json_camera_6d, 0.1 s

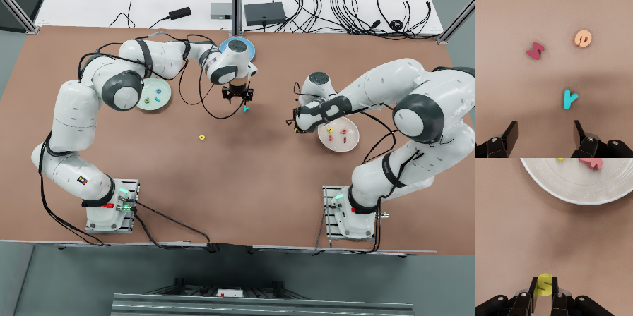R 282 -135 1280, -1 42 91, 27 88 -40, 20. L 2 -268 1313, 1 38 93, 99 10 -5, 69. Camera 1198, 1 -38 -93
{"right": {"position": [0.282, -0.135, 1.280], "rotation": [0.962, -0.246, 0.121, 0.274, 0.875, -0.398], "gripper": 0.020}, "left": {"position": [0.002, -0.268, 1.313], "rotation": [0.108, -0.920, 0.376, 0.994, 0.097, -0.049], "gripper": 0.069}}

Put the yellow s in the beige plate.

{"right": {"position": [0.376, -0.123, 1.267], "rotation": [0.971, -0.218, 0.101, 0.240, 0.897, -0.372], "gripper": 0.000}, "left": {"position": [0.046, -0.265, 1.356], "rotation": [0.116, -0.917, 0.383, 0.993, 0.111, -0.035], "gripper": 0.069}}
